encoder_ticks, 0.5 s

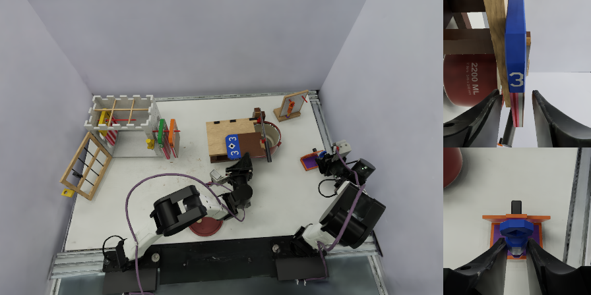R joints -45 88 32 19 -53 -31, 327 -456 90, 91 23 -35, 24 -97 0, 19. L joints -69 134 72 63 -71 -90, 333 -137 132, 100 3 0, 0 0 100, 32. Camera -99 -21 995, 49 -3 -87, -7 -100 -1
1532,3047,2417,2259,1446,1696,19,1265,3578,2864,2761,1239,1026,32

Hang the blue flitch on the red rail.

1532,3047,2417,2259,1446,1696,0,1277,3580,2872,2754,1248,1025,0
